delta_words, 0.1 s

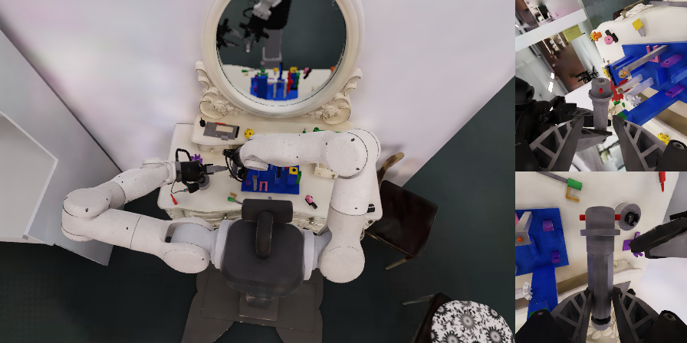R -74 1009 598, -33 85 42, -93 -37 3, 20. L -125 1010 550, 94 25 21, -32 85 41, 33. Camera 1242, 1 88 47, 100 -1 0

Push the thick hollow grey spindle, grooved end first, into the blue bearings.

R right 0 tipaway 0 close 20 L left 6 near 1 tipaway 0 open 1
